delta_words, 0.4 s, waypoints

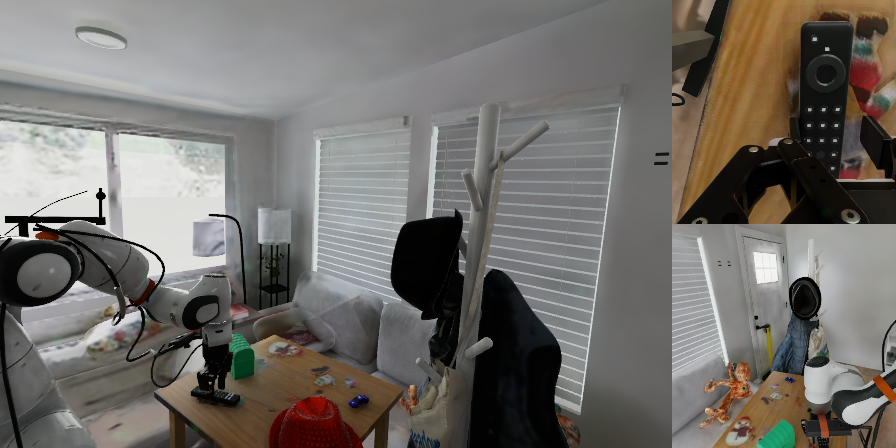R -337 621 910, -1 100 -1, 28 1 96, 50. Camera 647, 0 12 99, 100 -3 0

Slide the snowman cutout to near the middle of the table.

R right 1 up 3 near 1 tipaway 0 open 1
